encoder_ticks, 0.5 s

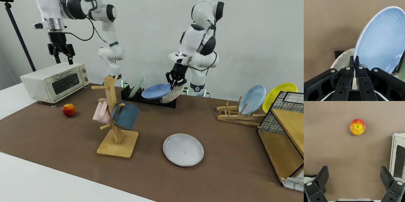R joints 2 -2 2 -103 1 104 7, 567 -356 308, 6 2 -100, -6 -100 -3, 88. L joints -5 -20 -11 -143 -25 124 0, 413 225 165, 0 -29 -96, 1 -96 29, 5. Camera 1190 318 529, -83 -23 -51, -27 96 0
2066,2027,2067,875,2064,3236,2125,88,1990,1822,1919,426,1765,3460,2052,5

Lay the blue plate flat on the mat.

2066,2027,2067,875,2064,3236,2125,88,1980,1993,1928,514,1643,3535,2151,0
